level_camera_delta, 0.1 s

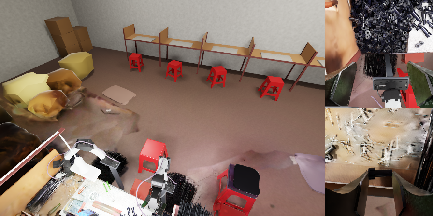R -895 1483 668, -8 94 -34, -96 2 30, 38. L -53 1190 297, -18 86 -47, -91 3 40, 87. Camera 1500, 0 67 74, 100 0 0

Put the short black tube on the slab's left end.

R531459485499497501462 L500500500
